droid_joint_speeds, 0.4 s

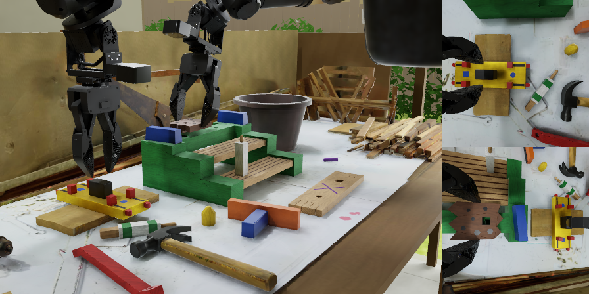R joints -74 -12 85 -77 -25 56 50, 488 59 130, -1 31 -95, 100 0 -1, 70. L joints -90 39 -117 -53 -46 -61 -25, 488 336 85, -1 -1 -100, -1 100 -1, 40. Camera -233 945 351, 56 -79 -23, -81 -58 0

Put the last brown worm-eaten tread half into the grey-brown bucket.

[-0.10, -0.74, -0.36, -0.35, -0.11, -0.05, 0.65, 0.40, 0.00, 0.00, 0.00, 0.00, 0.00, 0.00, 0.00, 0.56]
